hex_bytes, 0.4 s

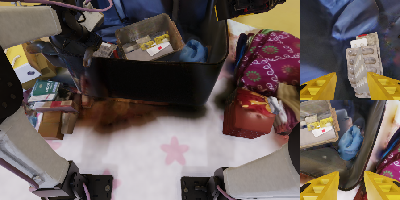R 190 238 349, -11 88 47, 97 0 23, 36. L -239 418 473, -1 78 62, 84 35 -42, 44. Camera 530, -2 90 44, 100 2 0

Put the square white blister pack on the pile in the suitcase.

8007FF8038008008009DD90F80B6127B36FD7E2891
